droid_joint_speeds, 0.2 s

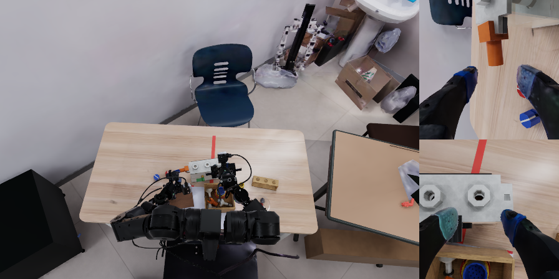R joints 18 14 -41 95 15 -31 -54, 352 -26 164, 69 15 -71, 20 -98 0, 44. L joints -3 -55 50 95 26 13 15, 307 180 132, 85 -25 -46, -50 -10 -86, 40. Camera -176 15 1324, 50 2 -86, 4 -100 1

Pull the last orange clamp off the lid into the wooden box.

[0.02, -0.07, 0.02, -0.19, 0.03, 0.06, 0.15, 0.51, -0.08, 0.11, 0.00, -0.11, 0.00, -0.06, -0.01, 0.57]
